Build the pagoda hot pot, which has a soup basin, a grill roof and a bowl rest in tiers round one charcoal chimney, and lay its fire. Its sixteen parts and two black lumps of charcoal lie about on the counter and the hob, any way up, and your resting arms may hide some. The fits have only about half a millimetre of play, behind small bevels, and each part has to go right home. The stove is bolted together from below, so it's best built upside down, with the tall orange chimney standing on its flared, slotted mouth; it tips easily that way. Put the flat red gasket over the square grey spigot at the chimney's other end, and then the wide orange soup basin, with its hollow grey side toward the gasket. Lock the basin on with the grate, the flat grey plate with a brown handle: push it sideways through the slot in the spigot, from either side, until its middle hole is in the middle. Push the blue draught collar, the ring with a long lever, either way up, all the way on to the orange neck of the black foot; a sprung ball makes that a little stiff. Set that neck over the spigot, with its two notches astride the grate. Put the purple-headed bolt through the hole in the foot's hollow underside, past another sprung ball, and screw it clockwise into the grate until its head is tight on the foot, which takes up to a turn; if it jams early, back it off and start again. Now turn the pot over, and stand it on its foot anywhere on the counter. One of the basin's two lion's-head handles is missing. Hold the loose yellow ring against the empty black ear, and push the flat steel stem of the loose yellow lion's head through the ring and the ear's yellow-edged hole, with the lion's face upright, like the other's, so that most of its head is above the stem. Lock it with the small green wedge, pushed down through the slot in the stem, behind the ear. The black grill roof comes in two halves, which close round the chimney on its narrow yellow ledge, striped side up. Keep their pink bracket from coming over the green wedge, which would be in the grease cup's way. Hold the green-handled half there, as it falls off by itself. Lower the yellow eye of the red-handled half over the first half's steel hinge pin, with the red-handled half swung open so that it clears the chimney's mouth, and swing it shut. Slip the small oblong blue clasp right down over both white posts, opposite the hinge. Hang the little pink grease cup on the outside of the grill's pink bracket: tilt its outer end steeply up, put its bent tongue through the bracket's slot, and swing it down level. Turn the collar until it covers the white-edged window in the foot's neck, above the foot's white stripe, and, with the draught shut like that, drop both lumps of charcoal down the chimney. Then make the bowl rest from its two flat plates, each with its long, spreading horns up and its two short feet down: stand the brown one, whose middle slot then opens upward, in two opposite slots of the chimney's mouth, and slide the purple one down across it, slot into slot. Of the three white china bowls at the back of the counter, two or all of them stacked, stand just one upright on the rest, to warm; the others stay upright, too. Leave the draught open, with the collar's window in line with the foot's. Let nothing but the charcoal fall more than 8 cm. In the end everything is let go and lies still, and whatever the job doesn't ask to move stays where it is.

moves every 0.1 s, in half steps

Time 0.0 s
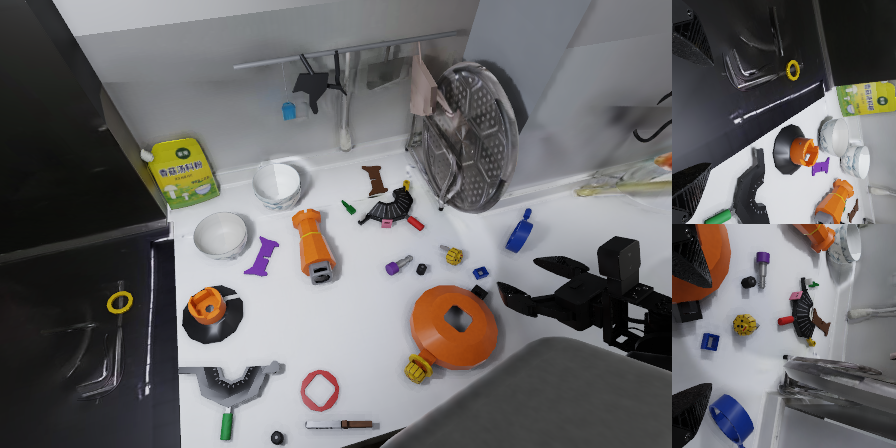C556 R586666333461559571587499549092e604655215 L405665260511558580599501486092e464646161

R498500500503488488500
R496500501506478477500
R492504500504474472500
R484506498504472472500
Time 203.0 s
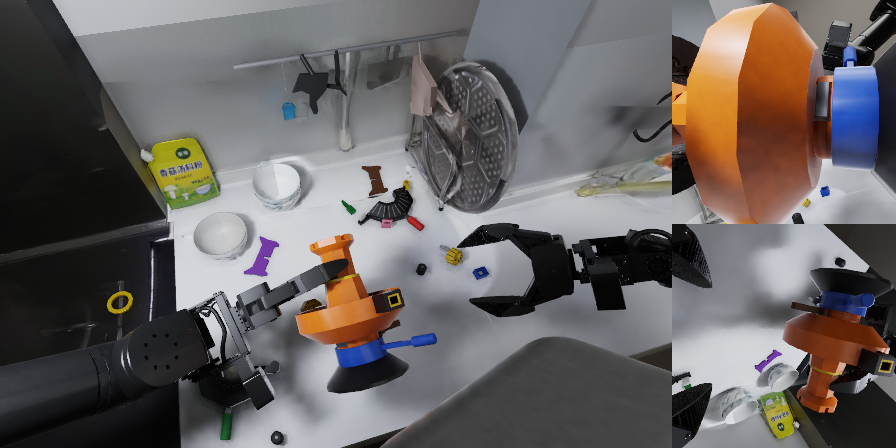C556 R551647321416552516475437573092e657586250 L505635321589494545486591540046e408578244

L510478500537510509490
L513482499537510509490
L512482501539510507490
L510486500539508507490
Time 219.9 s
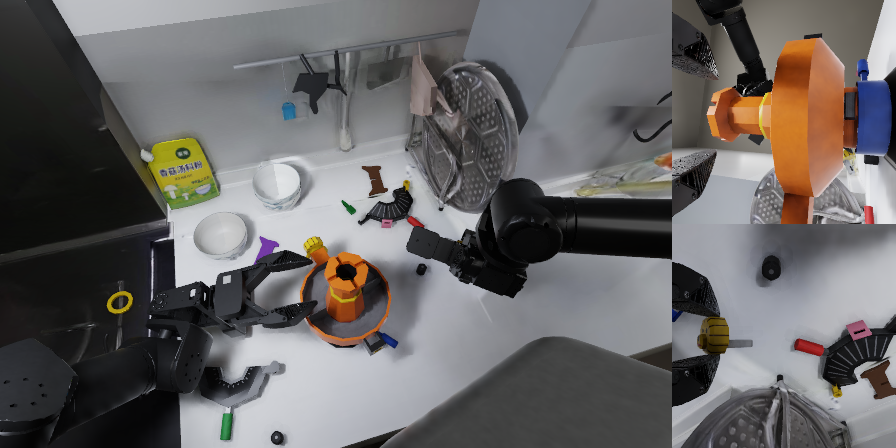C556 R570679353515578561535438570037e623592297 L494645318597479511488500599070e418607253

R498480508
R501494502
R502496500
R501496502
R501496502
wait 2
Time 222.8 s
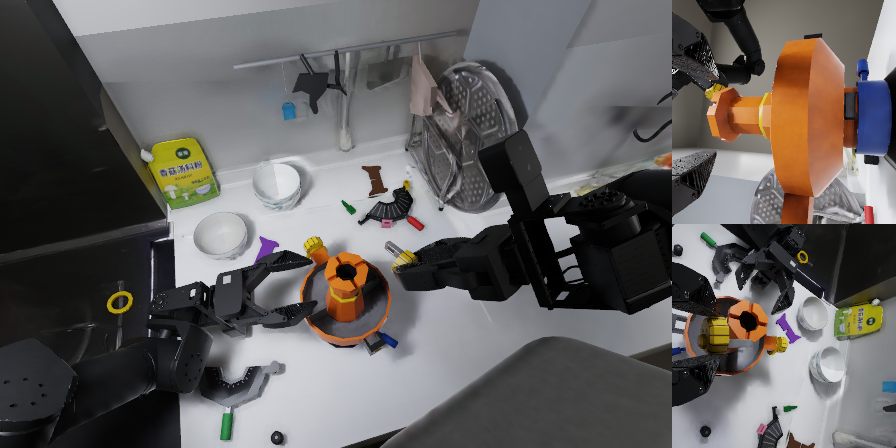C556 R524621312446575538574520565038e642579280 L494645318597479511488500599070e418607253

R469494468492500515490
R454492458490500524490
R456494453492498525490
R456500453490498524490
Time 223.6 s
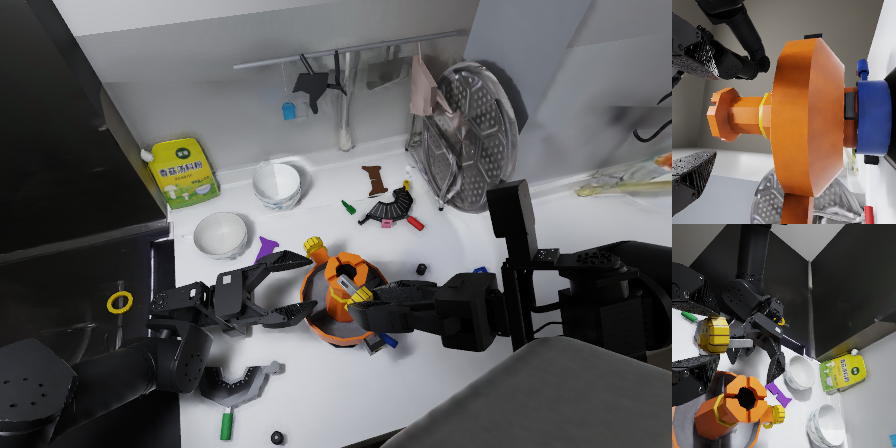C556 R506618296421554529559552562038e644585279 L494645318597479511488500599070e418607253

R472520463489498520490
R472526461487496520490
R456522459487494530490
R458538445482492533490
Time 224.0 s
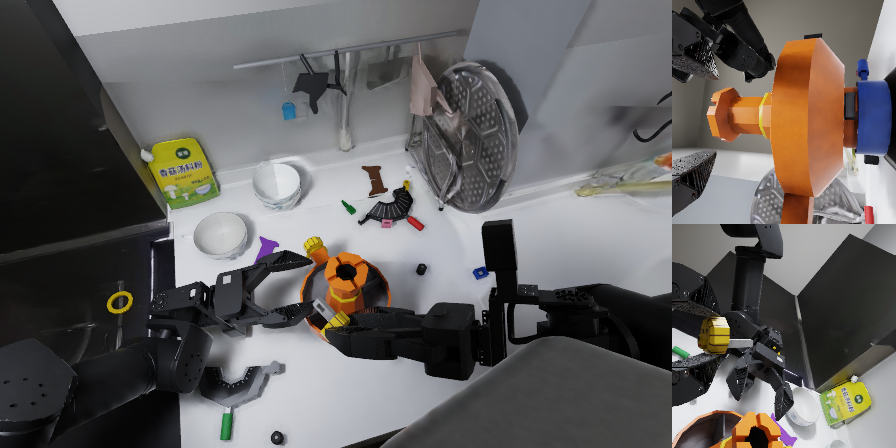C556 R498621289411538523544566560038e643593279 L494645318597479511488500599070e418607253

R460540450480492534490
R463548454480490532490
R466550461480492532490
R471550464480492532490
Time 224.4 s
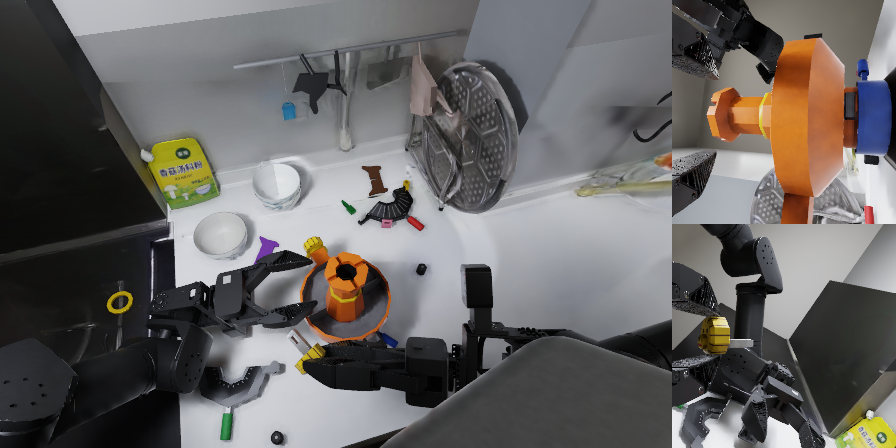C556 R490627280402515513520582554038e639606280 L494645318597479511488500599070e418607253

R475550467482490531490
R486538482488494516490
R489532487489494514490
R485522486489494522490
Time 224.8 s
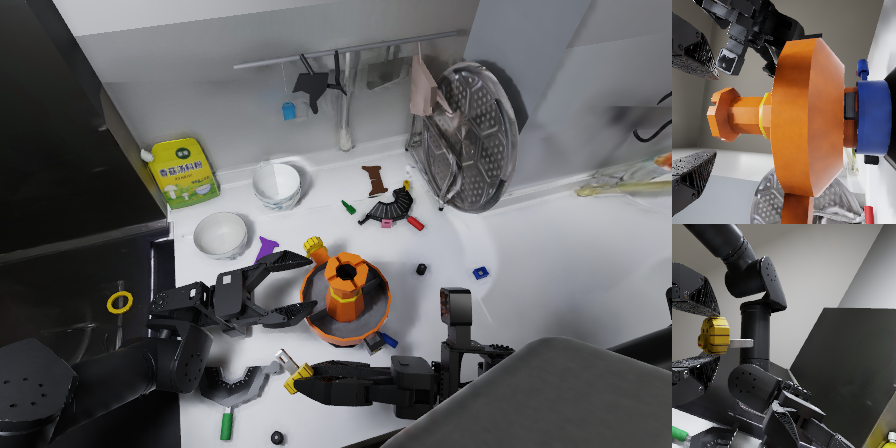C556 R487632276400499507503588548038e635615280 L494645318597479511488500599070e418607253

R487534487488494518490
R491526488490494518490
R493520494490494516490
R493522494491496512490
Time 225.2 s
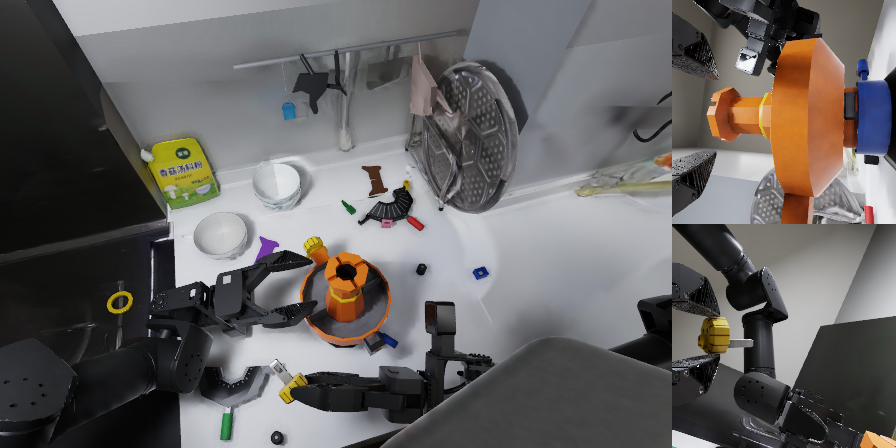C556 R485636274401487503489590542038e631621280 L494645318597479511488500599070e418607253

R495516495493496511490
R495514495494496509490
R495514495490494514490
R496512493487490522490
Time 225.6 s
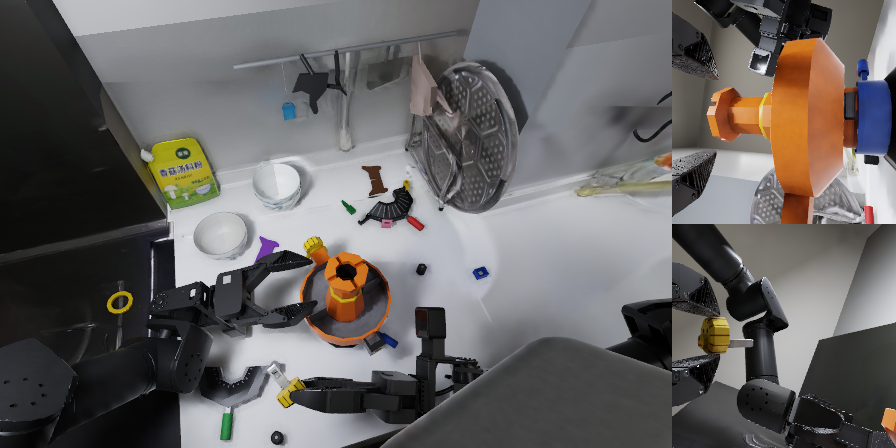C556 R484638273403476499477591536038e628625280 L494645318597479511488500599070e418607253

R497516497487490520490
R498512501494496509490
R498506500
hold
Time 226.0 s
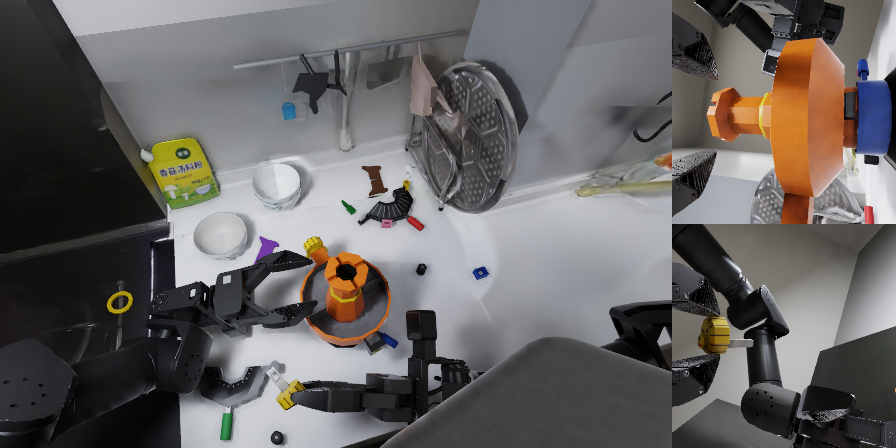C556 R484640273405470497471590531038e625627280 L494645318597479511488500599070e418607253

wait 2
L498500501500502502500e498498500
L491502502498504508500e492486498
L478504505496504518500e485470494
L466508506492506527500e476456488
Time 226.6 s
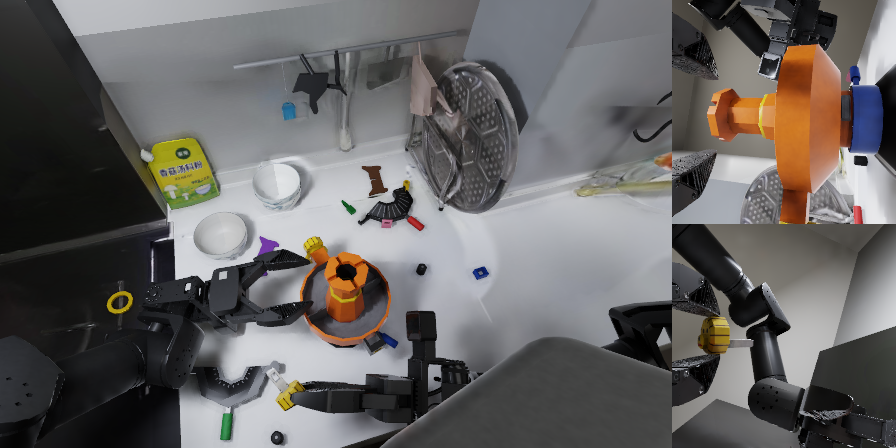C556 R484640273405470498471590531038e625628280 L492646318599488508492502600070e416603253

L451512509488506534500e471446483
L434516511486502540500e470440479
L417520513485498546500e468436470
L400524513485494548500e469438464
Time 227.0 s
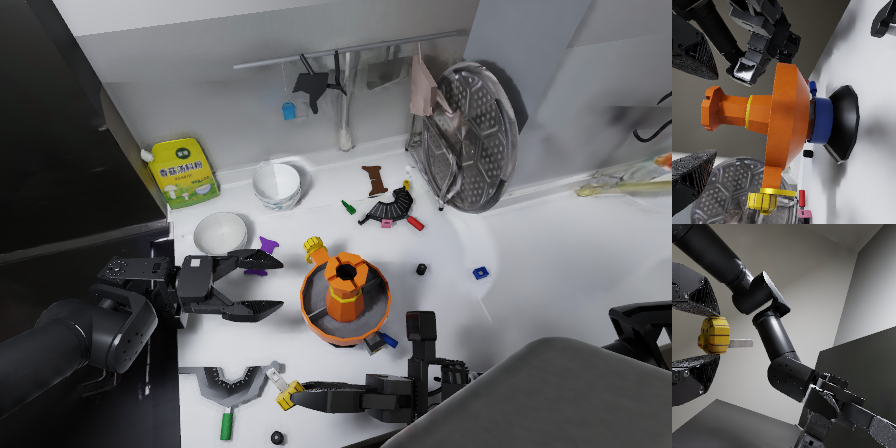C556 R484640273405470498471590531038e625628280 L478651319598519506492511599070e410591248

L386522514487488548500e472442461
L374522513489484549500e473446457
L370516511489482545500e477452458
L378510510491480539500e482462461
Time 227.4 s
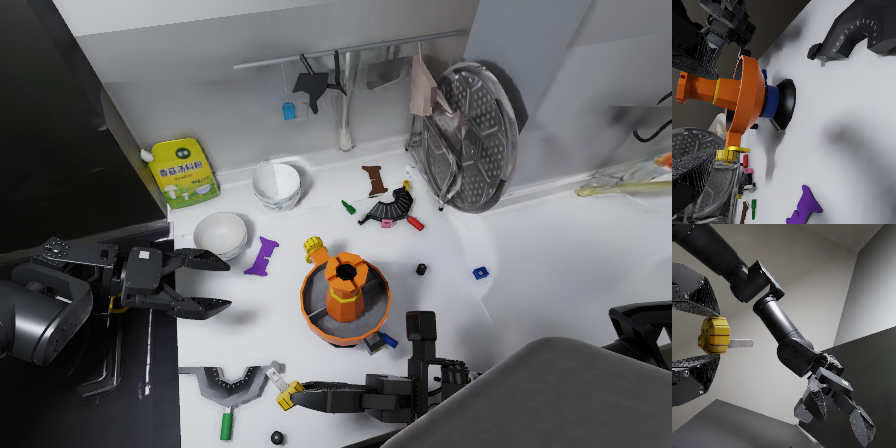C556 R484640273405470498471590531038e625628280 L453656321585552512477515596070e405581240

L391508507492480533500e485470466
L415504503494484525500e490478473
L449502500496490516500e493488484
L480500499499496506500e497496493
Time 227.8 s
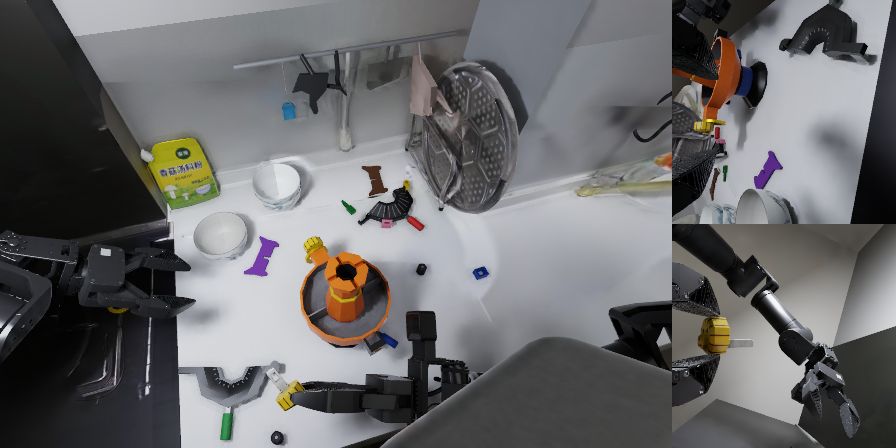C556 R484640273405470498471590531038e625628280 L439657322574564518466514593070e403577235

L494502499
hold
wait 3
L477520503494496507500e504500509
L421564512486486525500e512502527
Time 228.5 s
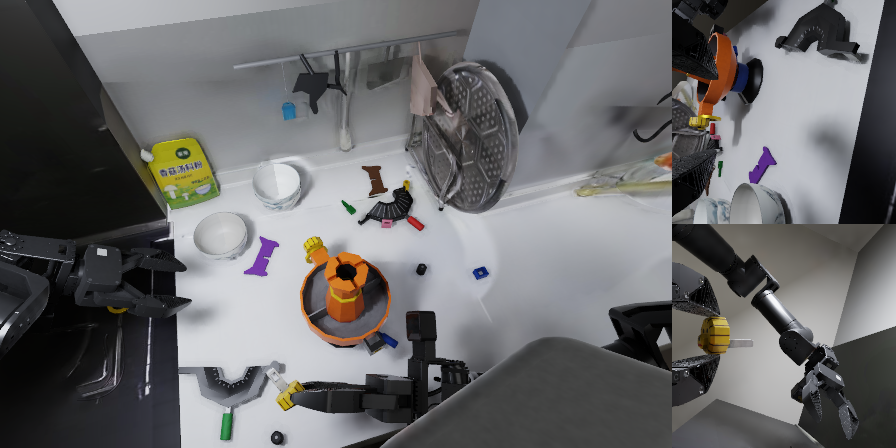C556 R484640273405470498471590531038e625628280 L434660323571568518462515591070e404577237

L350604518479474546500e523504549
L298610518477468562500e531508561
L279584514480470569500e537510562
L308542512485476562500e535510553
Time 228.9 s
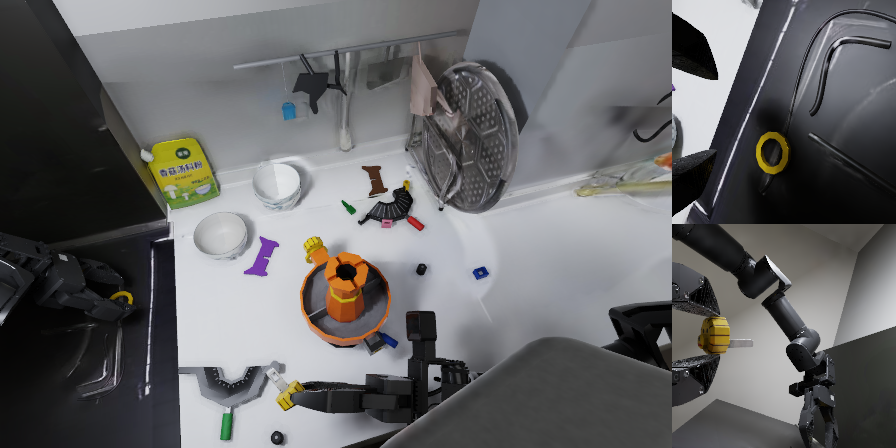C556 R484640273405470498471590531038e625628280 L394679326532593517439506579070e410579247

L373514509492486541500e523508534
L450504505498496516500e511506515
L488504499
hold
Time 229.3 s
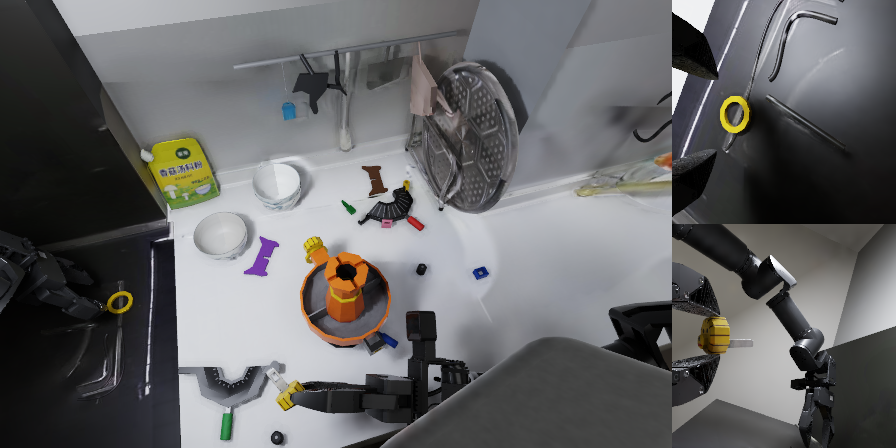C556 R484640273405470498471590531038e625628280 L383680327519597516436500577070e412579251

hold
hold
L503512503500500502506
L505522505498500501506
L508524502498500501505
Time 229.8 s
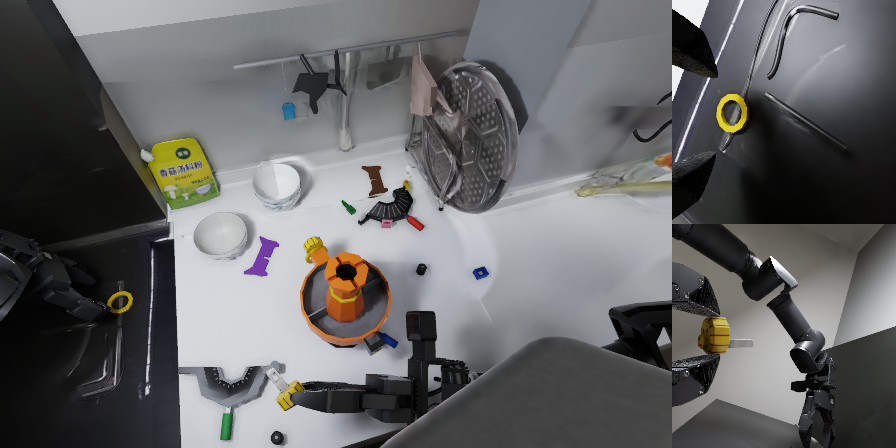C556 R484640273405470498471590531038e625628280 L383682327518597516436499577075e413581252

L506522501
L505518503
L505516503
L505514505
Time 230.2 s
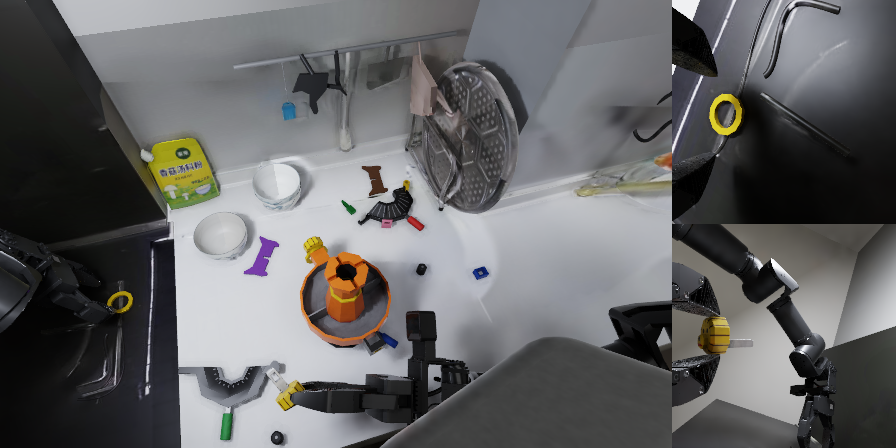C556 R484640273405470498471590531038e625628280 L384686328517597515436499577076e414583253

L505514505
L505514503
L503510503
L503508503
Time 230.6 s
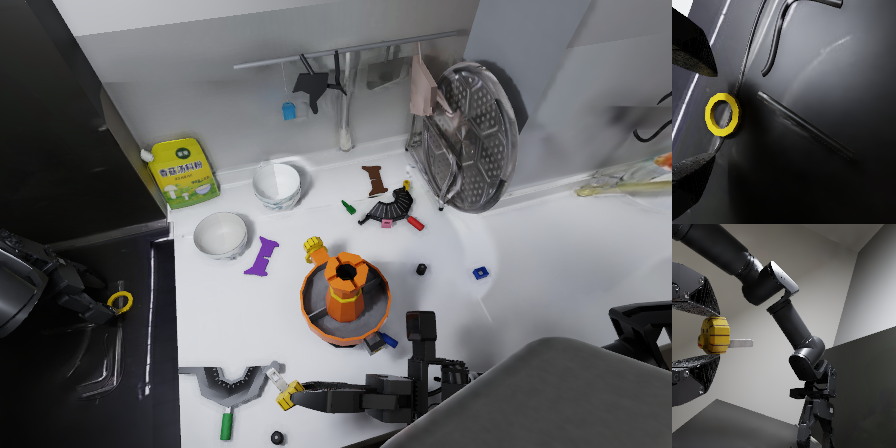C556 R484640273405470498471590531038e625628280 L385689328517597515436499577076e414585254

L503508503500500502500
L503508503
L504508501
L502510500
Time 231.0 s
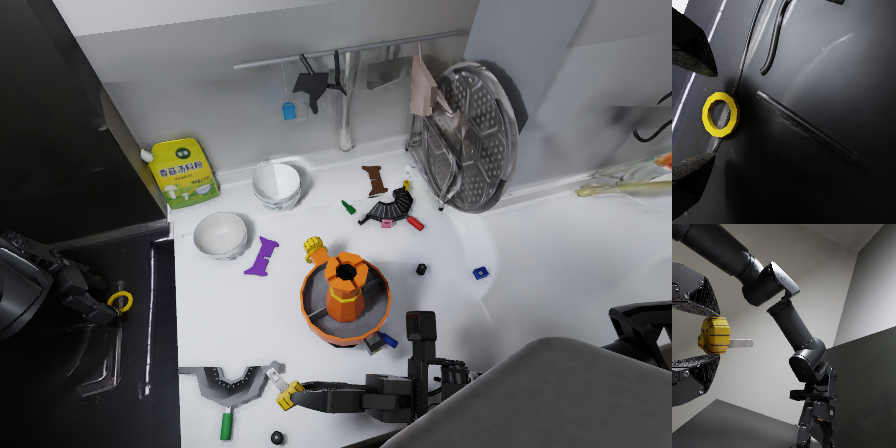C556 R484640273405470498471590531038e625628280 L385690328517597515436499577076e415586254

L501506502
L503504503
L503504503
L503506503
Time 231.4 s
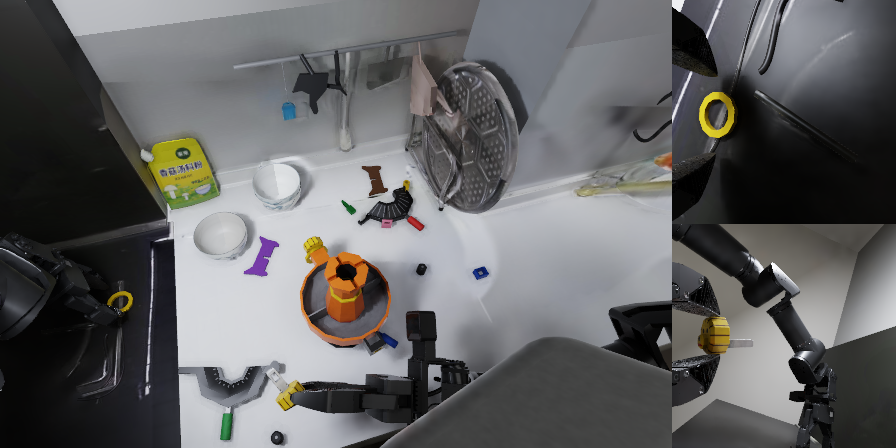C556 R484640273405470498471590531038e625628280 L385691328516598515436499577076e415587255

L503508505
L503508505
L503508503
L504506501
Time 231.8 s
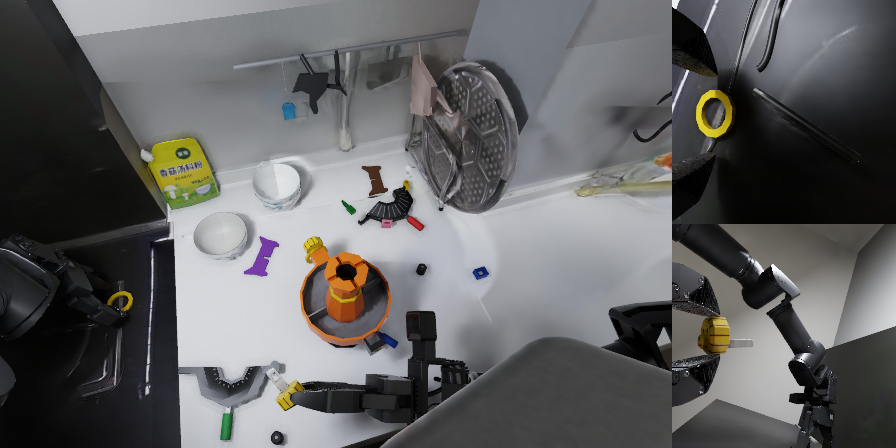C556 R484640273405470498471590531038e625628280 L385693329516598515436499577076e416589255

L504504501500502498460
L503500503500502498460
L502500500500500500460
L502500500500500500460
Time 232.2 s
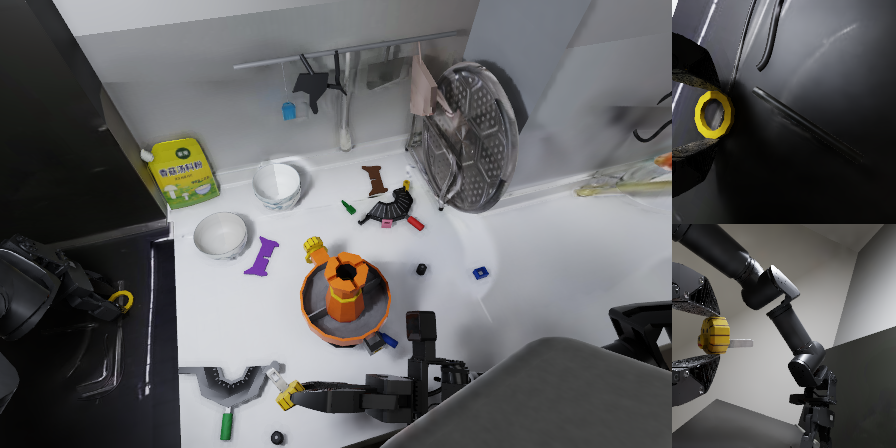C556 R484640273405470498471590531038e625628280 L386693329517597515436499577049e416589256

L502500500500500500460
L500500500500500500460
L500500500500500500460
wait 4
L500488500
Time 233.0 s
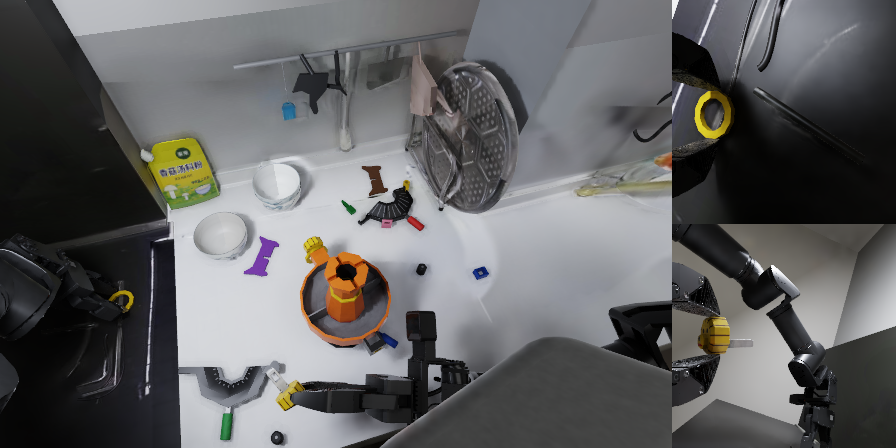C556 R484640273405470498471590531038e625628280 L386693329517597515436499577049e416589255

L500476500
L498468501
L496468499
L498478500
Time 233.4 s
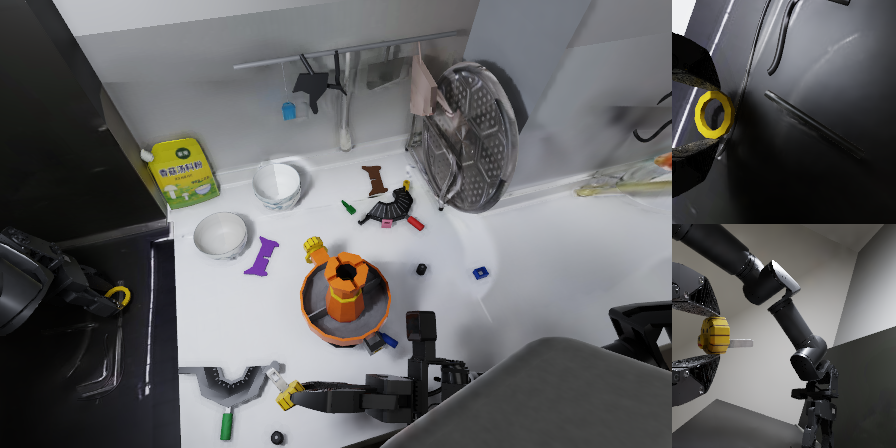C556 R484640273405470498471590531038e625628280 L386688329517597515436499577049e415584254

L498478500
L499474498
L498468500
L498468500
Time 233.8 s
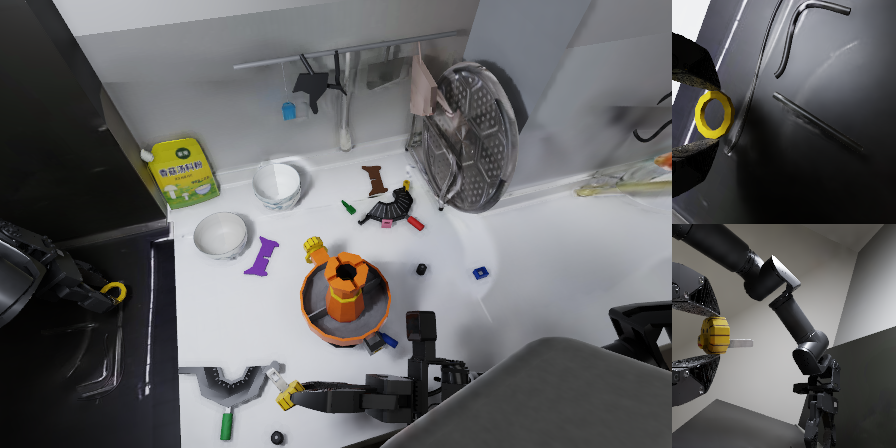C556 R484640273405470498471590531038e625628280 L386683329517597515436499577049e414581253

L498480500
L496492499
L499500496
L499500498
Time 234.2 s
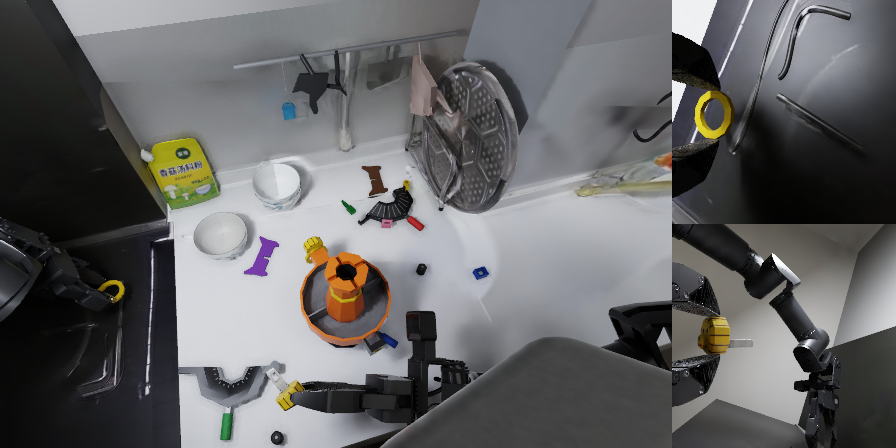C556 R484640273405470498471590531038e625628280 L386681329517597515436499577049e414579253

hold
L496498499
hold
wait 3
L506498499499498498490e501498502
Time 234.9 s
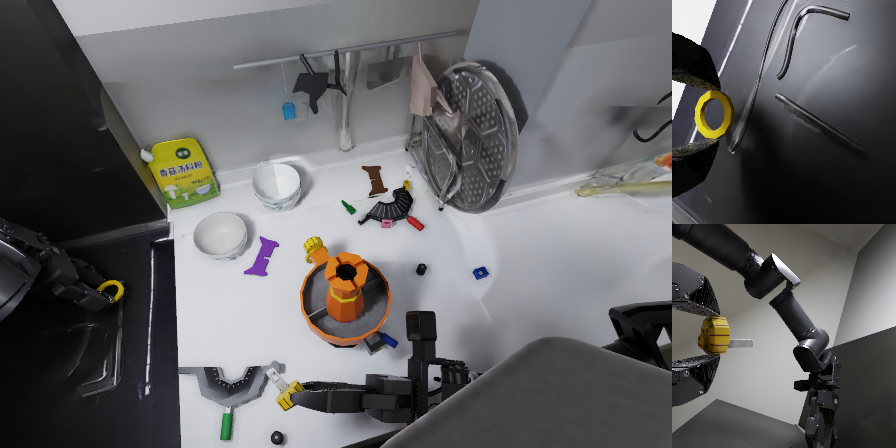C556 R484640273405470498471590531038e625628280 L386681329517597515436499577049e414579253

L523496499495494495490e505492505
L548490497492490490490e508484508
L575484495488486483490e512476511
L596478486481484477490e517470514
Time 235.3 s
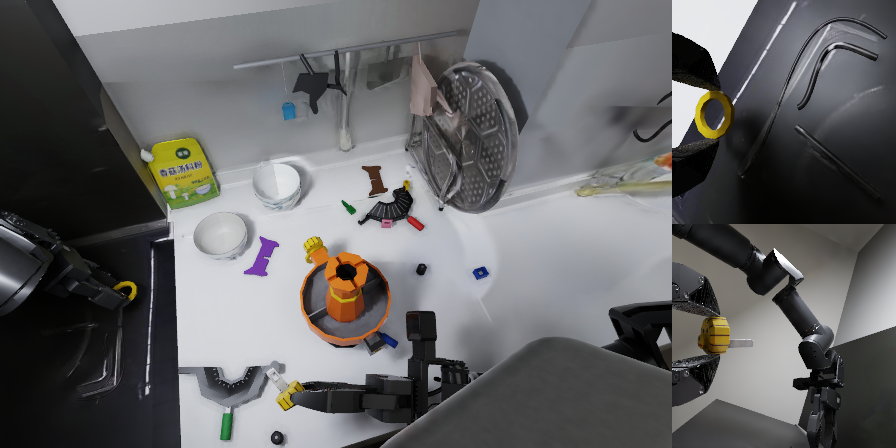C556 R484640273405470498471590531038e625628280 L397679327526596510429512570049e416575254

L615472476477482474490e521464515
L630464463471480473490e523456514
L642454447464478471490e525454514
L649444434460478470490e528452513
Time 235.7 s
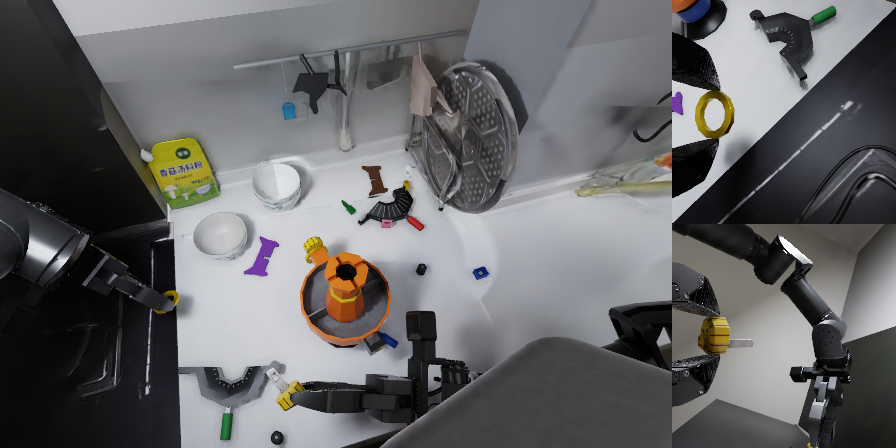C556 R484640273405470498471590531038e625628280 L424671318545589494424542550049e420567257

L652432423457480471490e529450509
L646424413453482473490e531450507
L638418411453484474490e532452505
L624416410454484479490e530454503
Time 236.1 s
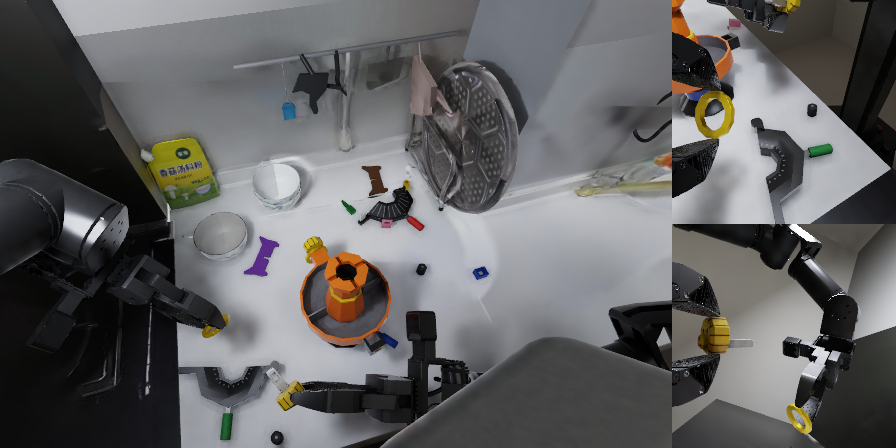C556 R484640273405470498471590531038e625628280 L454655300564572475430569520049e426558258

L610414415456486479490e527458500
L592420425460488485490e525464500
L573434441466490488490e521470499
L553448457475494492490e516478500
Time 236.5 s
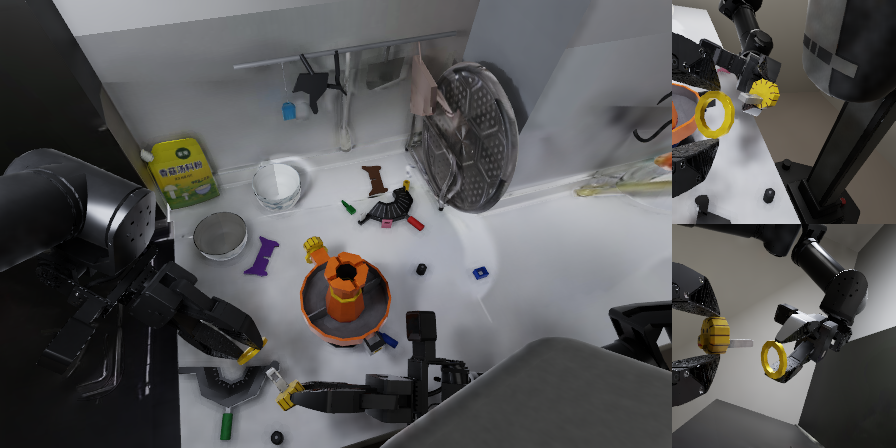C556 R484640273405470498471590531038e625628280 L472639286575556463438578493049e431551258

L529470474484496496490e511486498
L511488490e504494499
L503498497
hold
